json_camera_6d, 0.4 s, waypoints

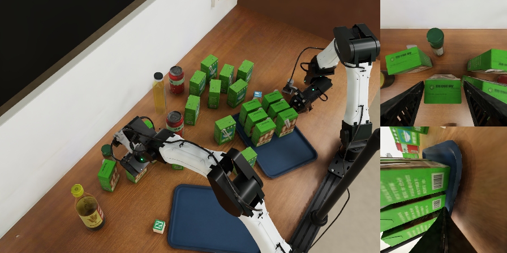R 371 -47 1356, -74 66 12, 40 29 87, 0. L -182 104 1145, -45 24 86, 55 -68 48, 76. Camera 1101, 0 -58 -82
{"right": {"position": [0.371, -0.047, 1.356], "rotation": [-0.534, -0.695, 0.481, 0.399, 0.294, 0.868], "gripper": 0.000}, "left": {"position": [-0.182, 0.104, 1.145], "rotation": [-0.702, -0.691, -0.172, 0.552, -0.680, 0.482], "gripper": 0.076}}

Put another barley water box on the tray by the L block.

{"right": {"position": [0.380, -0.037, 1.362], "rotation": [-0.563, -0.665, 0.490, 0.443, 0.257, 0.859], "gripper": 0.000}, "left": {"position": [-0.180, 0.114, 1.156], "rotation": [-0.711, -0.687, -0.149, 0.552, -0.678, 0.486], "gripper": 0.077}}
